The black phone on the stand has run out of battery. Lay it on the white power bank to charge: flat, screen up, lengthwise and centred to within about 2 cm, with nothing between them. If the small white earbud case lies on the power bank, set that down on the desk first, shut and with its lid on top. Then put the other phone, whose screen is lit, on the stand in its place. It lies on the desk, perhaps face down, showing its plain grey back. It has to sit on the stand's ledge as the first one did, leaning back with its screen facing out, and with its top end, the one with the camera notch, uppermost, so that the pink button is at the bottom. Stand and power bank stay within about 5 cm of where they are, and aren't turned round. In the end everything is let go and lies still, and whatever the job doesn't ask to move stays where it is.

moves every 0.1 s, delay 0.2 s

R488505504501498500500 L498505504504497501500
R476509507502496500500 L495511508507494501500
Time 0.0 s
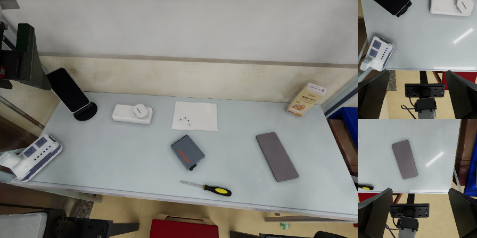C558 R593563300504587550600500492087 L416566316505589545600499491087

R465513510503495501500 L493514511511492501500
R462510511506496501500 L492508514517489502500
R463506513508498500500 L492503518520488503500
R476501510508501500500 L493496516518490502500
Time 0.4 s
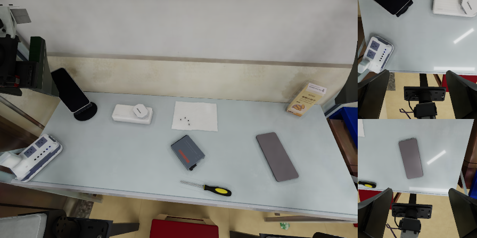C558 R585568302499588547600501500087 L416574317503589546600499494087

R476502512508501500500 L492496519518490502500
R473504512508501500500 L492500520518489502500
R465507513507499501500 L491505519519488502500
R474502510507500501500 L493498516516490501500
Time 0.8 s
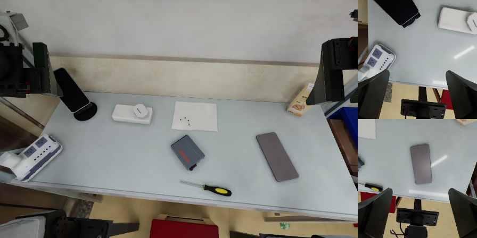C558 R574572305497587549600501505087 L414578320497583556600502503087

R477502512507501501500 L493495519518490502500
R473504514508500501500 L493495521520490502500
R464509515507498501500 L493502519520488502500
R473505512506499501500 L494495517517491502500
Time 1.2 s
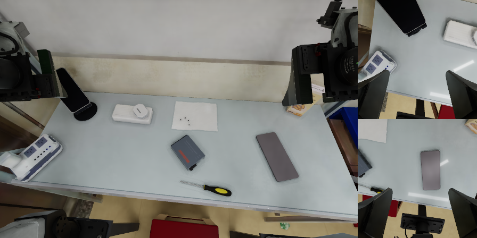C558 R566575308494586551600502509087 L411583323491578562599503511087

R475506514506500501500 L493492519519490502500
R472509517506500501500 L492493521520489502500
R463516517505498501500 L492499520521488502500
R472512515504499501500 L494493517518491501500
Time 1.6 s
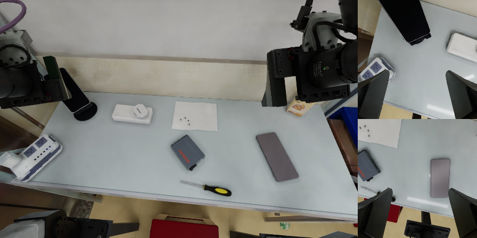C558 R554578311490583555599502515087 L410589326483570570598504520087

R473511516505500502500 L493490519520490501500
R470510518506500502500 L492489521522489502500
R461514518505498502500 L491495521523488502500
R471512515504499501500 L493490517519490501500
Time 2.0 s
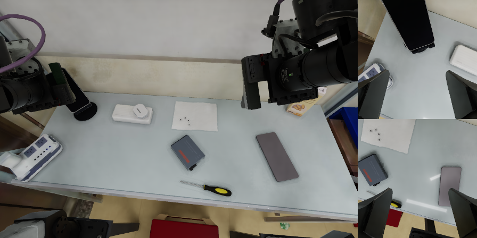C558 R545582314487582556598502520087 L408594329476562574596504528087

R472512516504499501500 L492487519520490501500
R470511516505499501500 L492487521522489501500
R461513517506497502500 L491497520522488502500
R470510514505499502500 L493495516518490501500
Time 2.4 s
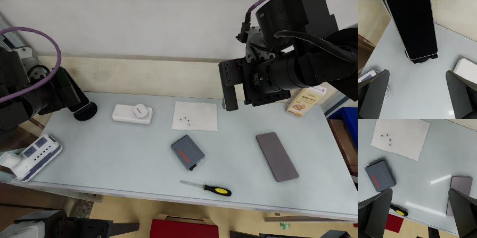C558 R536586317484581557597502524087 L406598332469554578594502535087

R471510516505499502500 L492493519519490501500
R469510517505499502500 L491493521521489501500
R460514518505497501500 L491499521521488501500
R468509515505498502500 L493496516517490500500
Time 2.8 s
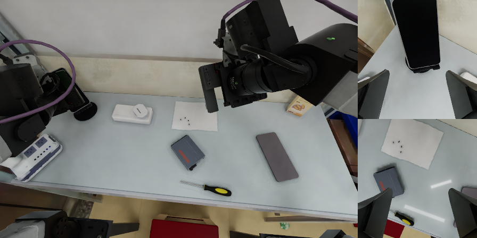C558 R525591320480579558595502530087 L404602335461542582590500543087

R467503517506499503500 L494489515517491500500
R465498520508499504500 L494485514518492500500
R457502522508497504500 L495491513517492500500
R466502518507498504500 L496494510513494500500
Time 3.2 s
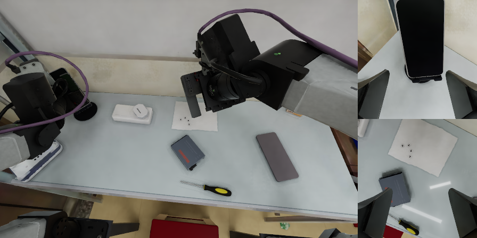C558 R515597322478579557594501535087 L402606339454534582587497550087

R466502518507498503500 L498490508511496499500
R464501519507498504500 L499485506510497499500
R455503521508496504500 L500487505508497499500
R465502516506497503500 L500490503507498499500
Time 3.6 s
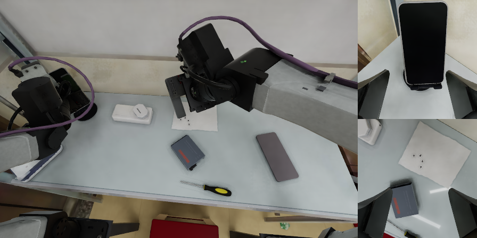C558 R505601326474578558592501539087 L401607341450528582585495553087

R465502517506497503500 L501492503506498499500
R463501519507497503500 L501494502504499499500
R455503521508496504500 L501497501
R465503515506497503500
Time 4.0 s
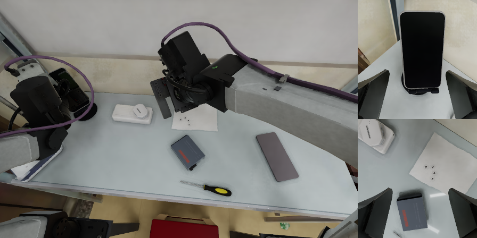C558 R495605329471576558590502543087 L401604341449524583584492554087

R466505514506496502500
R464504517507496502500
R455505520508495503500
R465504515506496502500
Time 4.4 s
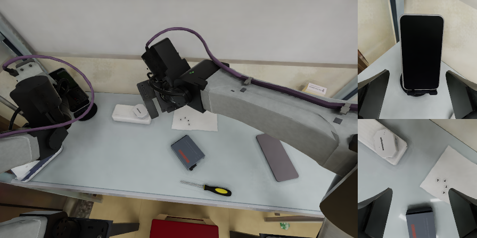C558 R485609333467574558588502547087 L401604342449523583583490554087

R466506513506495502500
R468504514506496502500
R464503516506495502500
R466505512505495502500
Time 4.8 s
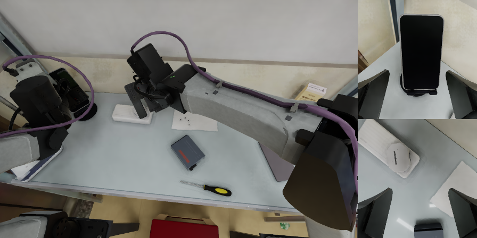C558 R475613336464572559586501551087 L401604342449523583583490554087

R474504508504496501500
R480504506503497501500
R481502506503497501500
R483503505503497501500
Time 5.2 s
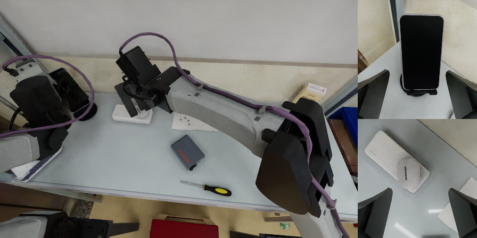C558 R466615340461570560584501554087 L401604342449523583583490554087

R484504503502497500500
R485505502502497500500
R484504502502497500500
R486505501
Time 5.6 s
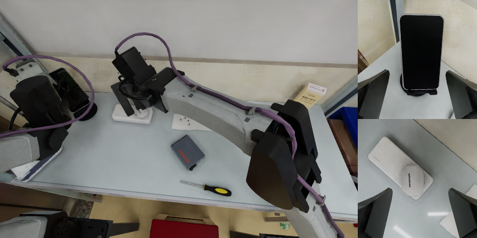C558 R463616341459568561583500556087 L401604342449523583583490554087

R487505501
R491505500
R495506498
R497506497
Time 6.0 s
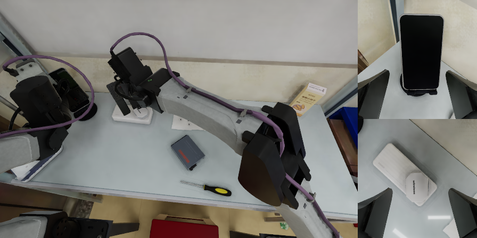C558 R460616343457566561582501557087 L401604342449523583583490554087

R497506497
R498506497
R497506497
R498505497
R499504498
hold
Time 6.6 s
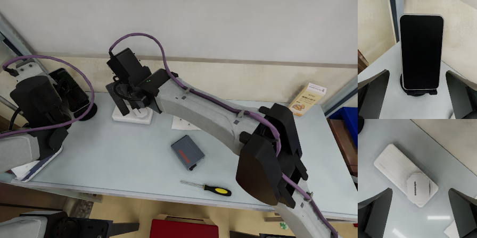C558 R459617342457567561582500557087 L401604342449523583583490554087

hold
R500499502
hold
hold
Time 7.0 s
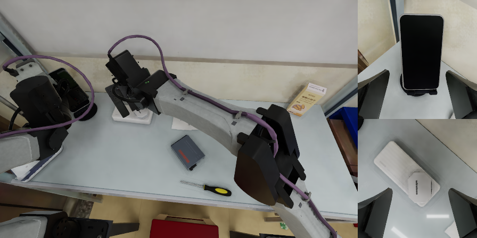C558 R458617342457568560581500558087 L401604342449523583583490554087

hold
hold
R501506500500500500484
R501512500500500500484
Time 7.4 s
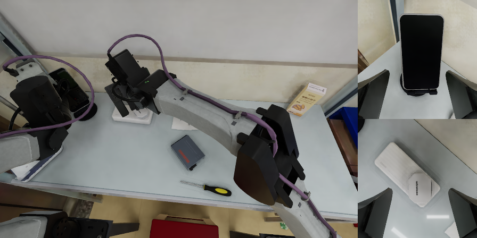C558 R458617342457567560581500558087 L401604342449523583583490554087

R501521500500499500491
R500527501
R498524502 L499501502
R495519504503499503500 L499502504
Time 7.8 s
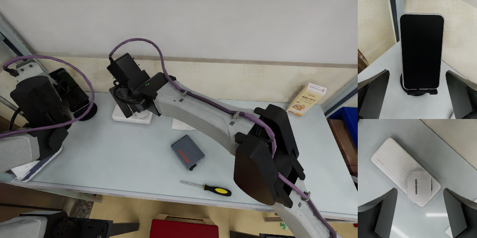C558 R459621341459569559581499558072 L401604342449523583583490554087

R494515505503499504500 L498506508500499499500
R495513505502500504500 L497506511
R495511504502500503500 L497503514
R496510503502500503500 L496494516505499499500
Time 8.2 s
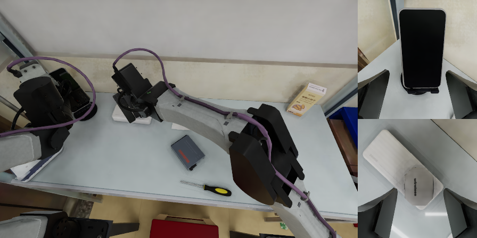C558 R459627341459569559581498559072 L401607342449526582583492555087

R497508503502500503500 L497486516508499499500
R498508502 L497482517509499499500
R497507502 L497480519510498499500
R497507502 L496482521509498499500
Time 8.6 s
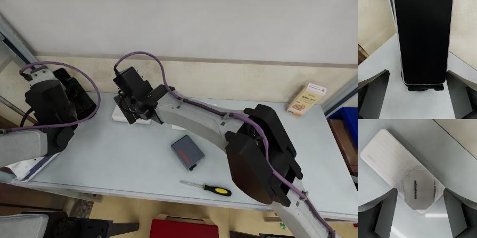C558 R459629341458569560581498559072 L401613342449530580583496555087

R497507502 L496483520509498499500
R498507502 L495482517509498499500
R498506502 L496480515509498499500
R498506501 L496478514510498499500
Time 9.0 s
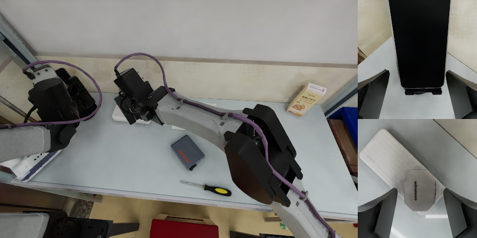C558 R459630341458568560581499559072 L401614344449530580583496555087

R498506501 L496478513510498499500
R498505501 L496480513509498499500
R499504501 L496481512509498499500
R498501501 L496483510507498499500
